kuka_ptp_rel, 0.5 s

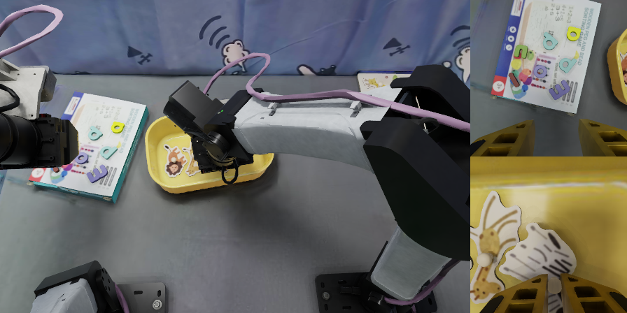R joints 50 106 63 -33 13 39, 267 30 30, 33 5 -94, 15 -99 0, 9. L joints 17 58 57 -66 7 15, 216 275 187, 42 0 -91, 1 -100 1, 32. Camera -25 33 625, 44 -5 -90, -5 -100 3

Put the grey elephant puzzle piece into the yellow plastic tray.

R: PTP_REL {A1 -0.39, A2 -4.48, A3 6.60, A4 -11.36, A5 -0.07, A6 -0.33}
R: GRIP(26.3)
L: GRIP(32.7)
